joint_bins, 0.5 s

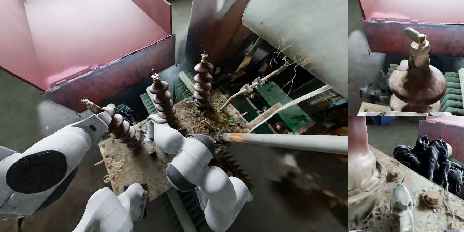R joints 38 39 4 -110 127 151 -109, 475 184 58, 26 77 -58, 95 -30 2, 53. L joints -50 -61 21 -141 58 97 -26, 365 302 550, 55 39 -74, 58 -82 0, 36. Camera 209 -42 962, 39 -3 -92, -9 -100 0

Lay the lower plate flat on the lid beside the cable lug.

128 63 132 89 84 145 190 203 128 128 128 128 128 128 128 83
